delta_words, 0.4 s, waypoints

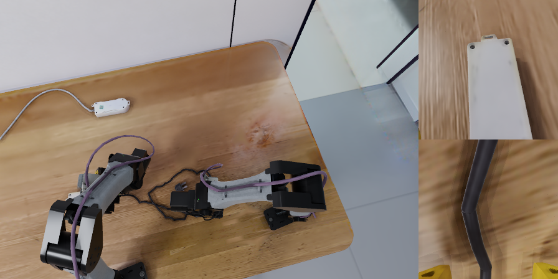R -6 922 106, 1 100 -1, 100 -1 -7, 46. L -366 851 148, -82 56 -10, -8 6 99, 84. Camera 942, 0 93 37, 100 0 0

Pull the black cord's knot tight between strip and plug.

R left 2 up 35 away 2 tipaway 0 open 4 L left 7 down 20 away 4 tipnear 1 ccw 3 tipright 1 open 1
